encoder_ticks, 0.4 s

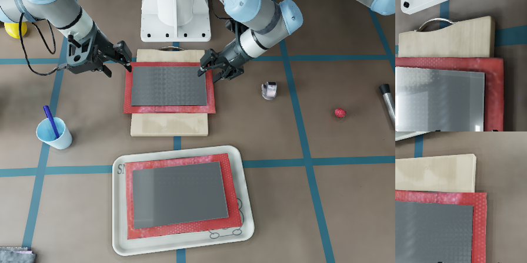R joints 28 -77 113 -65 114 76, 332 -170 109, 1 34 -94, 0 -94 -34, 66. L joints -25 -129 -99 56 -246 273, 326 96 67, -1 -59 -80, 1 80 -59, 60. Camera 850 2 799, -41 7 -91, 6 100 5
2369,1168,3339,1306,3343,2913,66,1763,584,924,2684,-755,5158,60

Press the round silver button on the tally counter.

2356,1190,3317,1280,3329,2906,65,1761,524,947,2826,-765,5203,0
